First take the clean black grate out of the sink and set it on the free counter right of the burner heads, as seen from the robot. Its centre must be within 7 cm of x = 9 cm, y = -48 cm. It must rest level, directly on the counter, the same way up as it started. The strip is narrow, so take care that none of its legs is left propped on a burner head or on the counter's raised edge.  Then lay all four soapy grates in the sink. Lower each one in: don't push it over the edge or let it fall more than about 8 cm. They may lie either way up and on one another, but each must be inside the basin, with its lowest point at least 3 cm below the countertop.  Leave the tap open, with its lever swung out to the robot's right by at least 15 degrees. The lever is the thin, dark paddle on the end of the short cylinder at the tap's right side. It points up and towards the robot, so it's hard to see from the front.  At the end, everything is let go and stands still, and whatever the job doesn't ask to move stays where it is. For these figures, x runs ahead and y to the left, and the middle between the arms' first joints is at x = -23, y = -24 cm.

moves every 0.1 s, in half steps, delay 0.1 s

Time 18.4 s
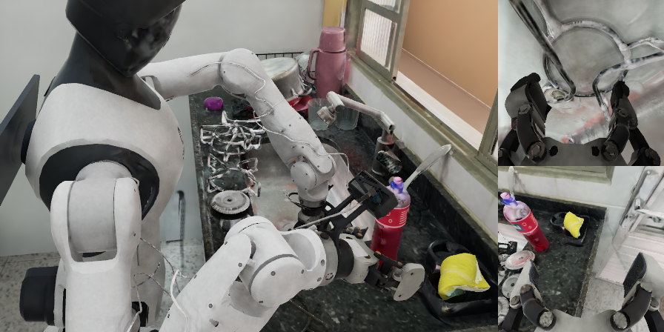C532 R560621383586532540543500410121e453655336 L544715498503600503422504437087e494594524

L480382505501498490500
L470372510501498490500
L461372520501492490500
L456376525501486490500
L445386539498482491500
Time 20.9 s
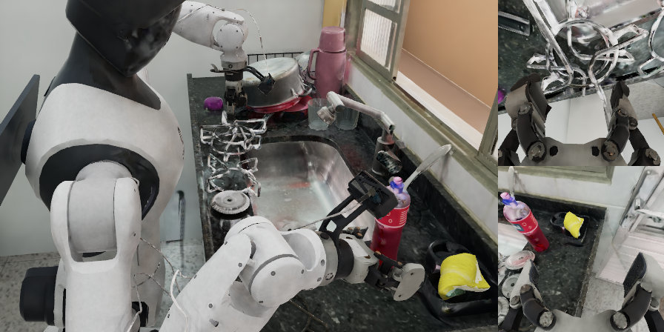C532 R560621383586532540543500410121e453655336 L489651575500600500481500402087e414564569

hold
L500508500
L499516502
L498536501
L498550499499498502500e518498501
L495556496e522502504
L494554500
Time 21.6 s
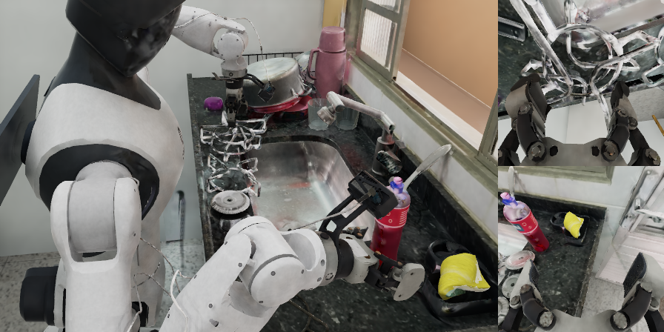C532 R560621383586532540543500410121e453655336 L489658575501600500481500402087e417565570

L497540497499500502460
L497526497498500501460
L501512498500500500460
L500506500500500500460
L500504500500500500460
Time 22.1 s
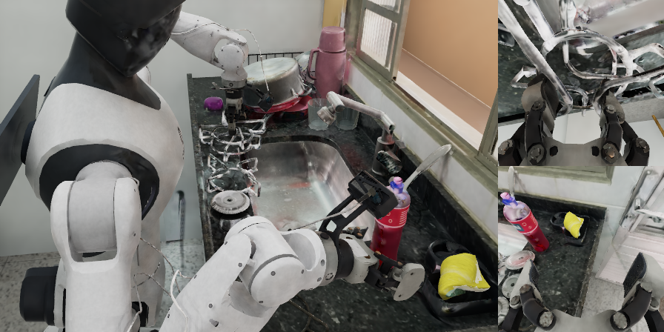C532 R560621383586532540543500410121e453655336 L489665575500600500482500402053e419567572

L498504499500500500460
L498494499500500500460
L498484499
L500466500
L504452501
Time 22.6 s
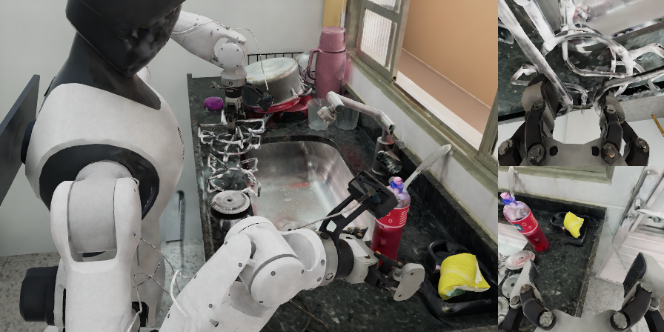C532 R560621383586532540543500410121e453655336 L488663575499600499482499402053e418566571

L506456502
L507466504
L505482504
L506490502
L504494501
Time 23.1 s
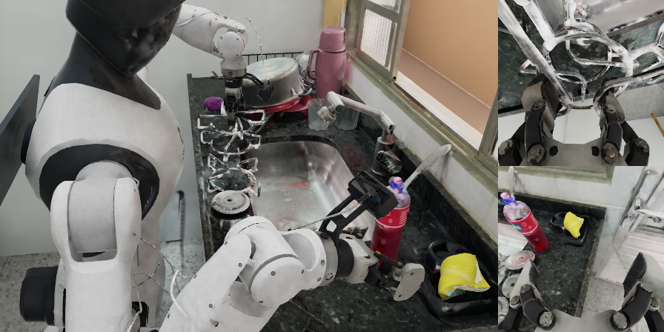C532 R560621383586532540543500410121e453655336 L488656575499600500482499402053e417563569

L504496501
L504496501
L504496501
L501496502
hold
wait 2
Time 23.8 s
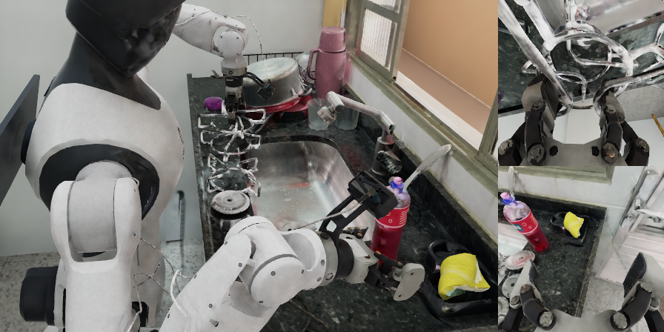C532 R560621383586532540543500410121e453655336 L489655575500600500482500402053e417563569

hold
L514500496
L527498493
L556498485
L579496479
L601502473e604488486
L613508474500498500490e623482470
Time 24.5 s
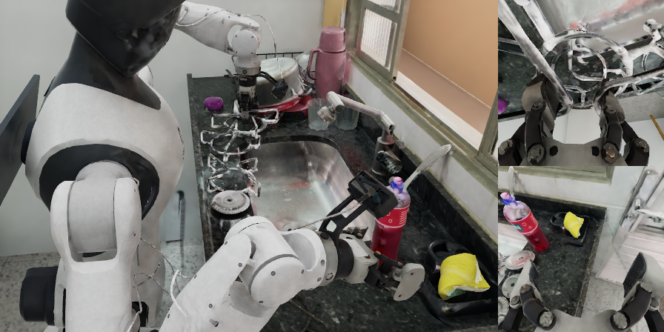C532 R560621383586532540543500410121e453655336 L502654572500600499482500402053e428565570

L612526478
L608544479
L591572478
L577592478501498502490
L548612478
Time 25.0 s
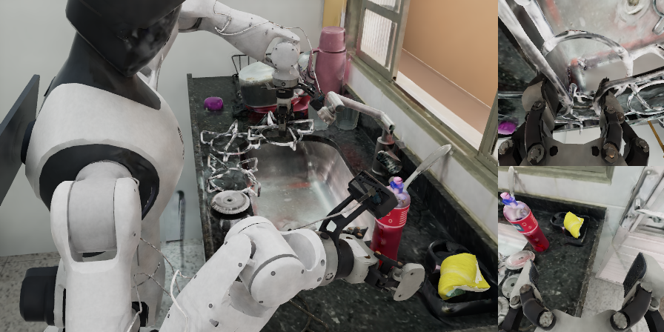C532 R560621383586532540543500410121e453655336 L529664566501600500483500401052e458566562

L533620478
L515626475
L508628473502498501490
L497628472e540576493
L494626471e536580491
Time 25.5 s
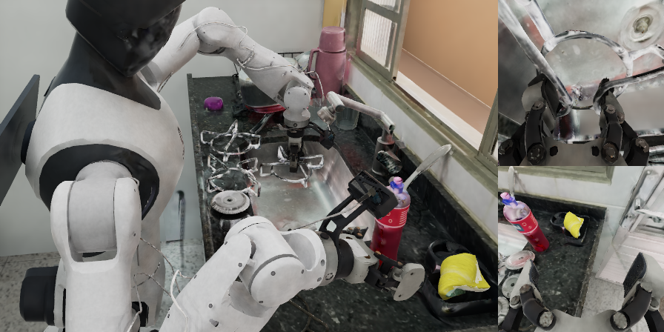C532 R560621383586532540543500410121e453655336 L537694560501600501484502401052e474581556

L495610474
L493594479
L495566488
L495548495
L501528498
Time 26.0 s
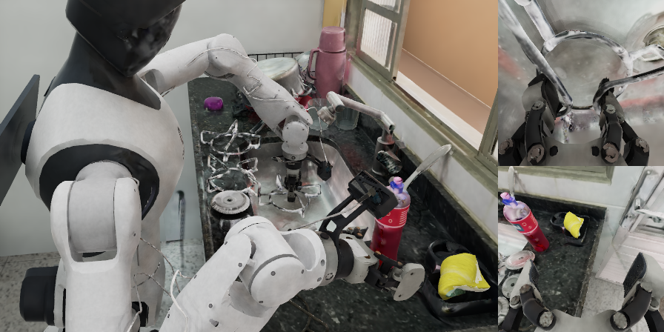C532 R560621383586532540543500410121e453655336 L536717555500600501484501401052e481596553

L499516498
L501506498500498500537e510498486
L501502498500498500537e511494484
L501500504502500501530
L499500504500500500511
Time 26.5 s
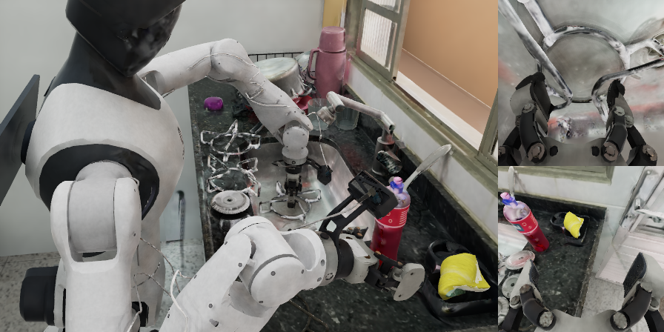C532 R560621383586532540543500410121e453655336 L536720555500600501485501401082e483598551

hold
L496502501
hold
hold
hold
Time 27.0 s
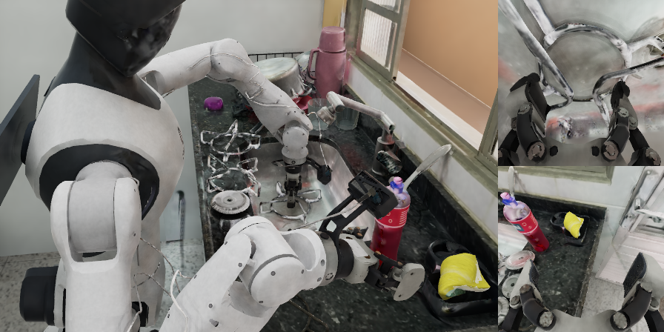C532 R560621383586532540543500410121e453655336 L536720555500600501485501401088e483597551

hold
L500486500
L500472500
L496442505500508500500
L489420509499516502500
L482398513498528501500
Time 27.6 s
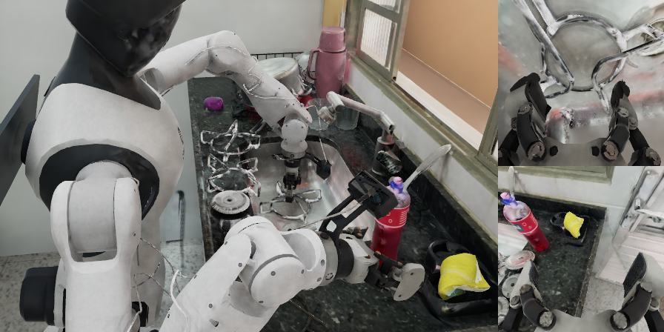C532 R560621383586532540543500410121e453655336 L534712555499600501481500402088e480591553

L472388517496536501500
L460384516496542499500
L456386510496546499500
L445390495496548501500
L444394486496546499500
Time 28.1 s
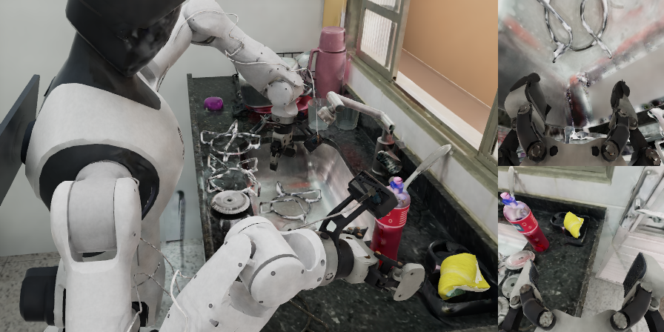C532 R560621383586532540543500410121e453655336 L524684558497600498446497416088e465572560

L437406466497546497500e402456530
L433416452497548495500e402470530
L431436427497550497500
L432450416499548496500
L431468406501548496500
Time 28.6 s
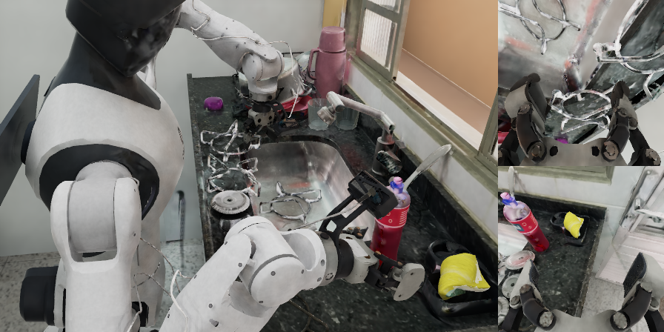C532 R560621383586532540543500410121e453655336 L507664547497600497415496447088e444561565

L433480400501546496500
L443488407503536497500e485494500
L453494416503526497500e499494496
L469498439501516498500
L479500463502508501500
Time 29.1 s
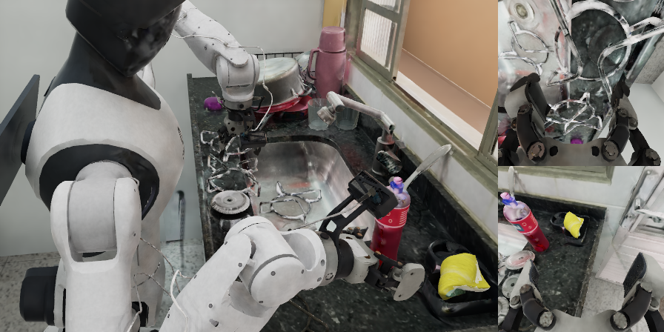C532 R560621383586532540543500410121e453655336 L493660524499600499403499476088e437558565

L492500483
L497500495
hold
hold
L500510500
L499518502
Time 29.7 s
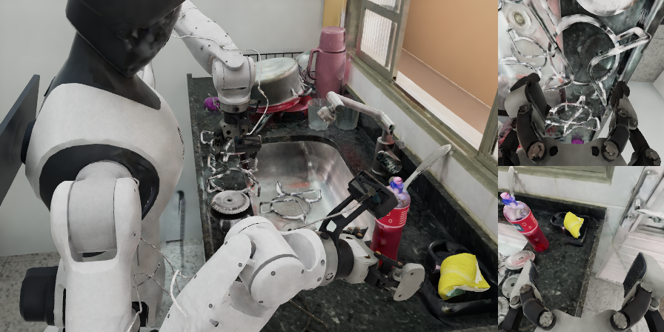C532 R560621383586532540543500410121e453655336 L491661521499600500402499478088e439557564

L498534501
L497548503
L493554502
L494554500
L496540501500500500460
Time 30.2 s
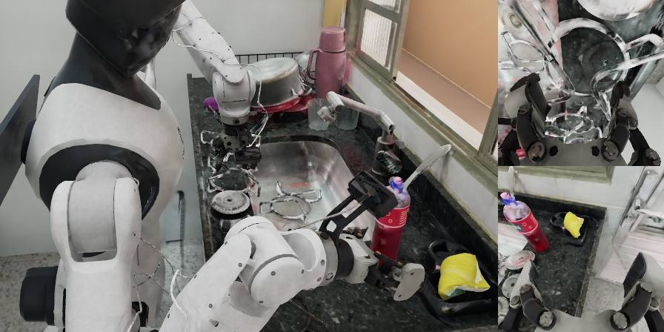C532 R560621383586532540543500410121e453655336 L491670521500600500402500478088e444560564

L498526501500500500460
L498512499499500502460
L494506500499500502460
L494502500501500502460
L494502500501500502460
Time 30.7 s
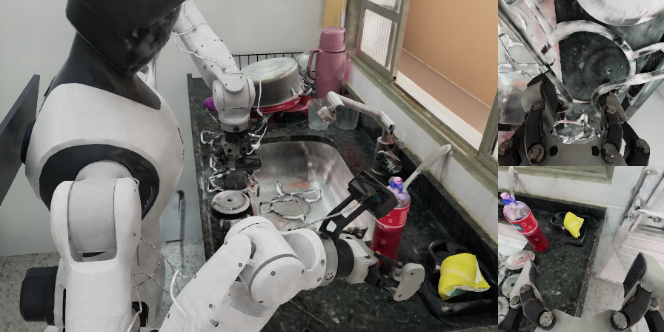C532 R560621383586532540543500410121e453655336 L491674521501600500402501478054e446562565

L496492501499502502460
L496482499
L496468499
L504456501
L508460502
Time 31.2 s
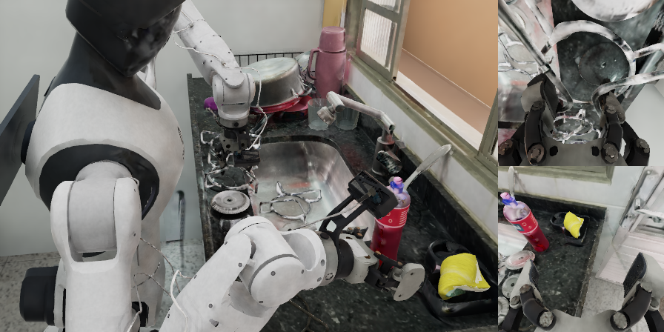C532 R560621383586532540543500410121e453655336 L490670521499600499402498479054e444561565

L510468503e484500506
L508484502e492504506
L508494500
L504498499
L504498499
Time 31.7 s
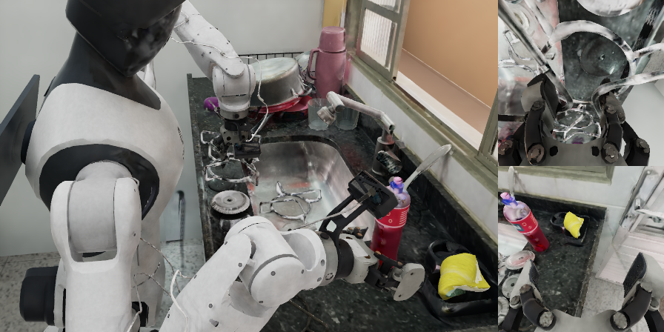C532 R560621383586532540543500410121e453655336 L491665521499600499402499479054e441560565

L504498501
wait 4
L514496496
L526492491
L552486479
L573484471
L596490461
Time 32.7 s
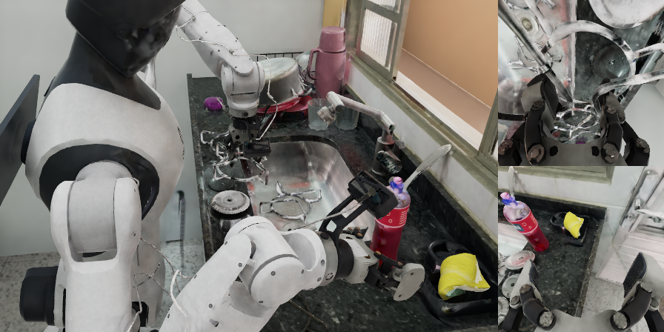C532 R560621383586532540543500410121e453655336 L499663518500600499402499478054e448558560

L605496451502500499490
L605514445
L600530441e596532440
L587556442e592550445
L578572443498502499490
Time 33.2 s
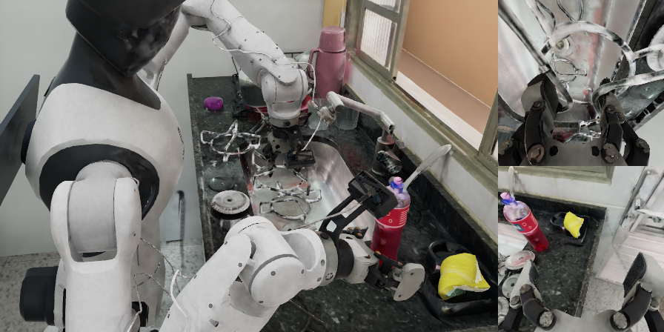C532 R560621383586532540543500410121e453655336 L526665506501600500402501478054e470560545

L565592454
L555604461
L541612474
L533614485500500500490
L522604496
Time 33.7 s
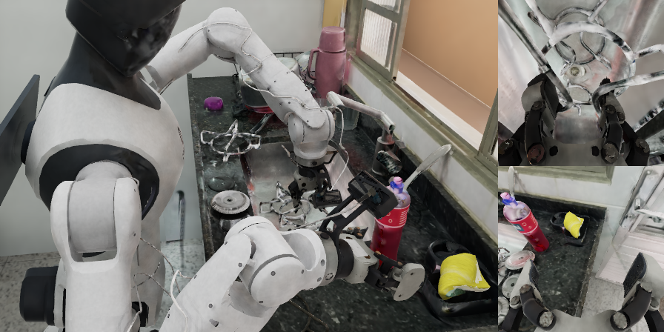C532 R560621383586532540543500410121e453655336 L542689496503600500402503479053e488577532

L512592501
L506564502
L500546500
L498528499
L496518499
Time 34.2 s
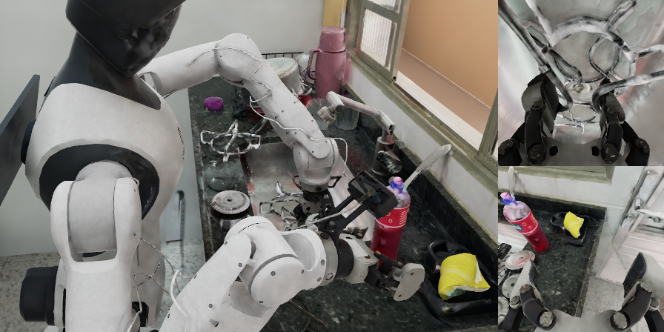C532 R560621383586532540543500410121e453655336 L545706496503600500402503479053e493590528

L498508499500500500535
L499504498500500500535
L496502499502500501529e502492486
L496502499502500501510e502492486
hold
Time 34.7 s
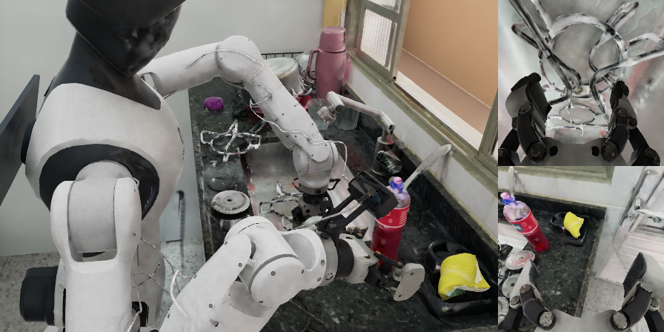C532 R560621383586532540543500410121e453655336 L545707496503600500402503478086e493590527

L496504499
L496504499
hold
hold
hold
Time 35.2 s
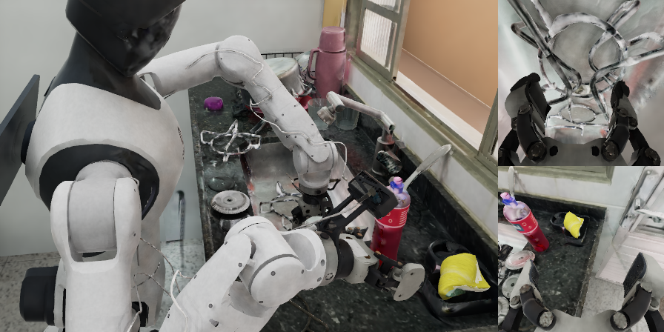C532 R560621383586532540543500410121e453655336 L545707496503600500402503479087e493590527

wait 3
L500484500
L498470499
L490442507501506498500
L480422513499510496500
L467408530502516494500
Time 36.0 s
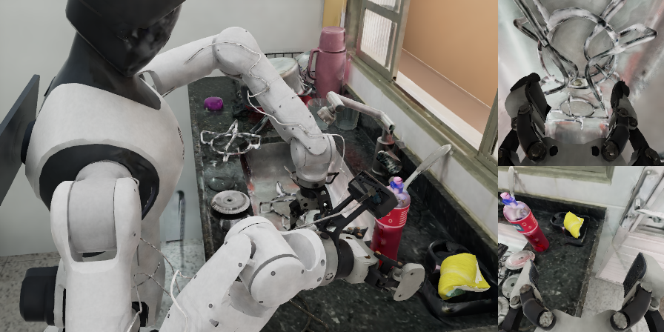C532 R560621383586532540543500410121e453655336 L542700497503600501402503481087e490583529

L452406545502522492500
L440416564504526493500
L435426575504528495500
L432438585503528497500
L433444591503526497500
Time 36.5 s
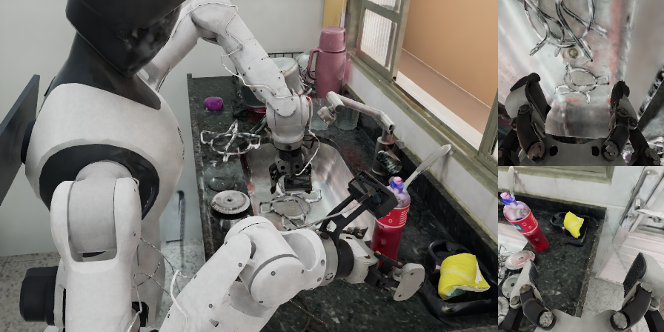C532 R560621383586532540543500410121e453655336 L529679512509600503401509505087e474566545

L434452594502526499500e389496597
L436456594501526498500e381514595
L441464591500524500500
L443468590499522502500
L450474581499520502500
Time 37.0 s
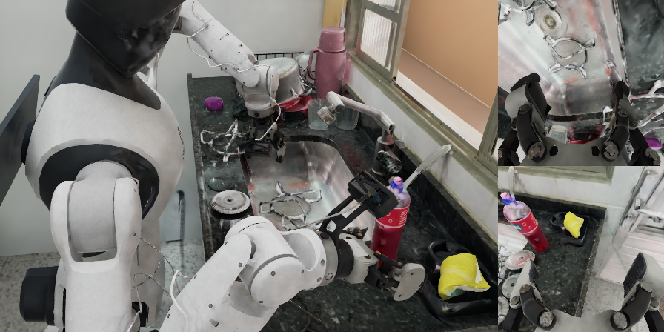C532 R560621383586532540543500410121e453655336 L512668537510599504405508531087e446565566

L453480572499518504500e432460491
L453480576503516505500e442460486
L455482577503516505500
L453484578498518506500
L447486583498518506500e464452467
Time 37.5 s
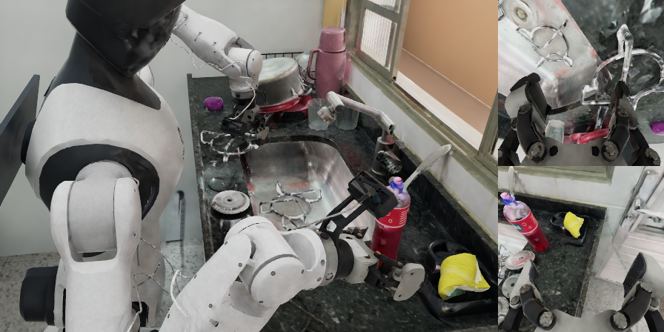C532 R560621383586532540543500410121e453655336 L500664556505600502413504549087e428562568

L447488583500516506500e483436451
L442488586504516509500
L458494561500510506500
L472496542501506504500
L488496521
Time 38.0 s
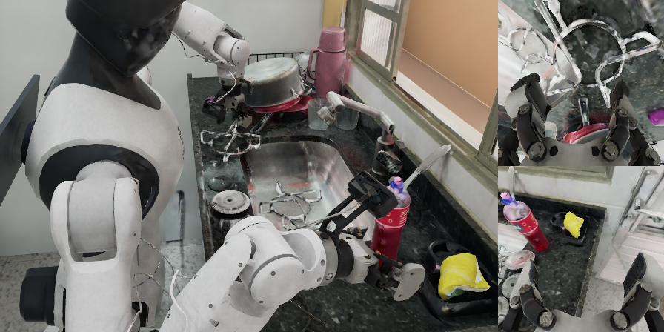C532 R560621383586532540543500410121e453655336 L487662573500600500421500562087e423553562

L497498510
hold
hold
L503498503
L503498503
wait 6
L499508502
L499518502
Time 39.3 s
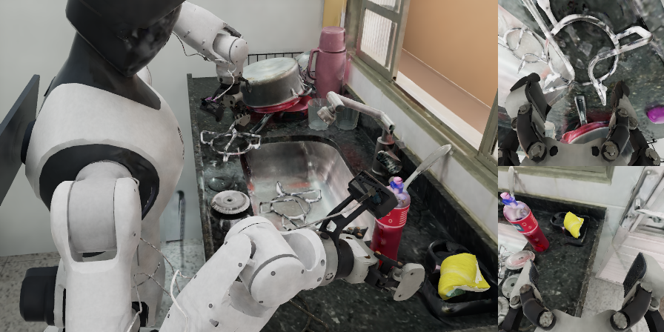C532 R560621383586532540543500410121e453655336 L487662575499600500422499562087e423553562

L499536502
L499548502
L498554501
L498554499
L497540497500498500460
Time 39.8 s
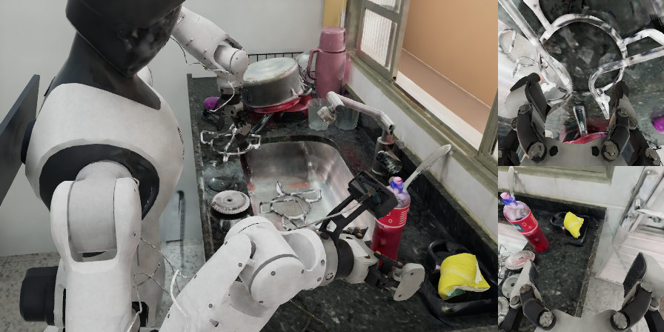C532 R560621383586532540543500410121e453655336 L487671576500600501422499562087e425557566

L497526497498498499460
L497512495498500501460
L496506499499500502460
L496504499499500502460
L496504499500500500460
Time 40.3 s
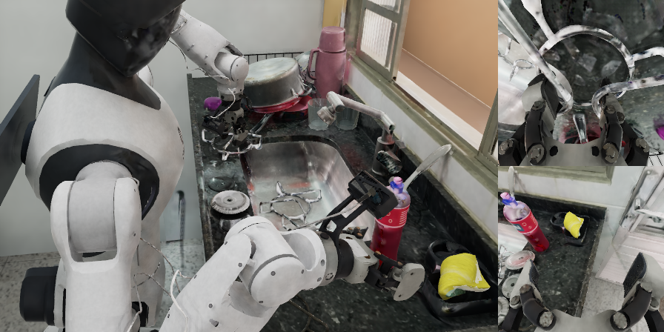C532 R560621383586532540543500410121e453655336 L487675576500600501422500562053e426560568

L496494499500500500460
L494484498
L498466499
L501454498
L502460501
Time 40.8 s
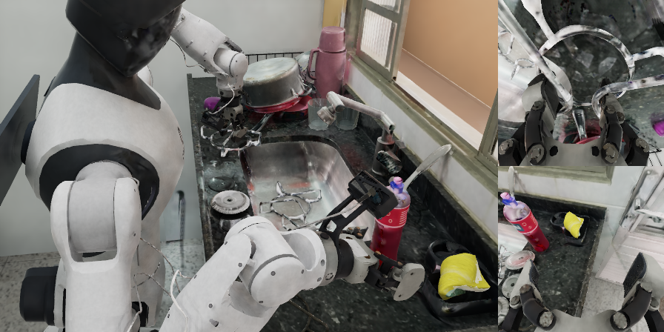C532 R560621383586532540543500410121e453655336 L487671575499600500422499562053e425558566

L500472500e499478481
L498486499e501486488
L498494499
hold
hold
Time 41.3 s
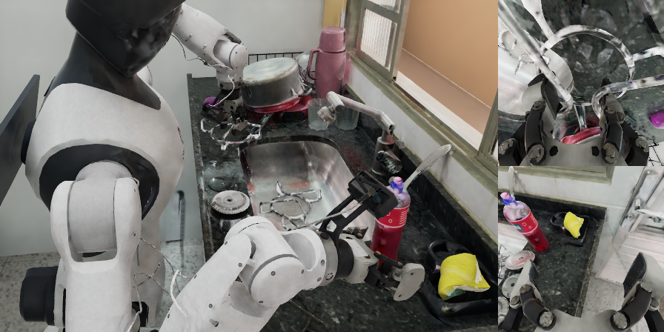C532 R560621383586532540543500410121e453655336 L487666576500600501422500562053e425554563

hold
L510498493
L525498486
L556500472
L579502462
L599512453
L608520450499500498490
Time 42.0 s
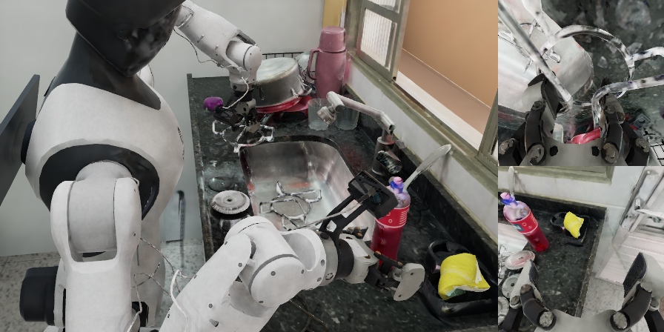C532 R560621383586532540543500410121e453655336 L500666569500600501421499562053e434557564

L605540451e615520476
L600556456e621522464
L585578464502502501490
L576594466
L558606471
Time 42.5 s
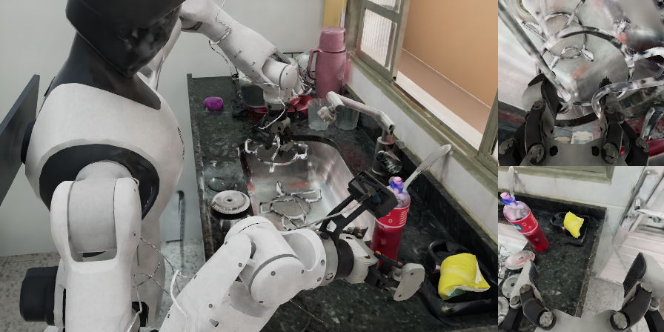C532 R560621383586532540543500410121e453655336 L525678558502600500421501562053e460565559

L549612474498500499490
L530602483
L520590487
L512566493
L505546497
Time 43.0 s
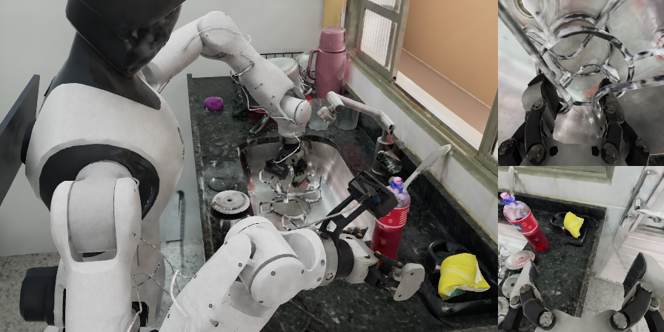C532 R560621383586532540543500410121e453655336 L535702553502600500421502562053e476582555

L502526501
L502516499
L502506499501500498536
L502502499501500498536
L501500498498500499530
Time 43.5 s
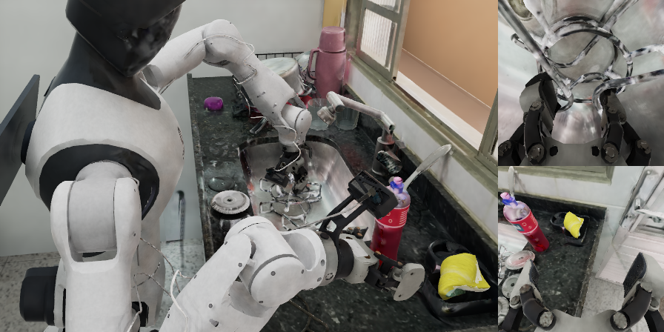C532 R560621383586532540543500410121e453655336 L535708553502600500421502562067e479586554

L500500500498500499511
hold
hold
hold
hold
R498498516499500502484 L500486500
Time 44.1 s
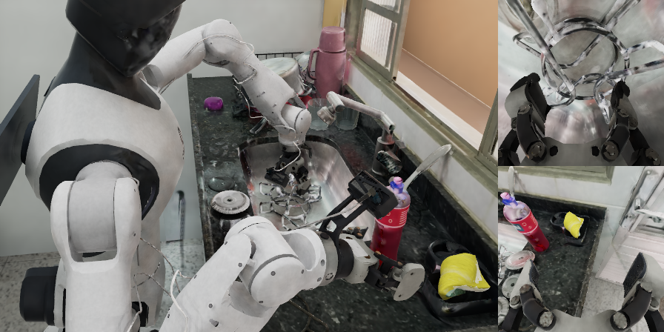C532 R560621383586532540543500410121e453654336 L535708553503600499421502562088e478585554

R493496531501500504484 L498472501
R487492567500496506475 L493440504
R483490595499496510482 L485416508
R481490617499494510474 L481392515
R482488624499494510482 L471382523
